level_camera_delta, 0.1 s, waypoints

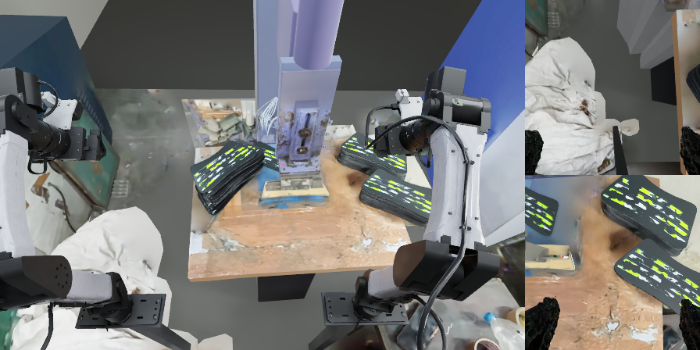R 312 566 475, -3 88 47, 100 1 5, 84. L -406 552 446, -1 89 46, 100 -1 4, 94. Camera 853, 0 82 57, 100 0 0

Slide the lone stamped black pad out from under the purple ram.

R488519548509476503487
